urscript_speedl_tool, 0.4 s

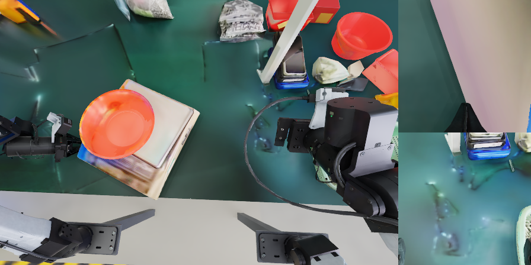R 242 411 160, 12 73 68, 99 -8 -9, 98. L -401 603 161, 77 61 19, 55 -48 -68, 0. Camera 617, -2 95 32, 100 2 0

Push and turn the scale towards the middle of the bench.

speedl(in_tool([0.000, 0.000, 0.000, 0.00, 0.00, 0.00]), a=5) # right
rq_move(1) # right
speedl(in_tool([-0.001, 0.002, 0.002, -0.02, 0.02, 0.05]), a=5) # left
rq_move(255) # left
